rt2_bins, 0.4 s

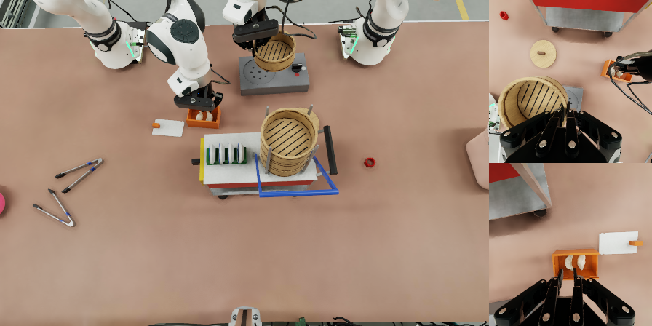R 295 -130 81, 0 0 -100, -12 -99 0, 27. L 171 46 223, 4 7 -100, 17 -98 -7, 8. Camera 829 27 933, -35 -2 -94, 0 100 -2

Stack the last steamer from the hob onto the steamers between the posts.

0 128 128 127 128 128 128 178 147 134 164 134 125 92 255
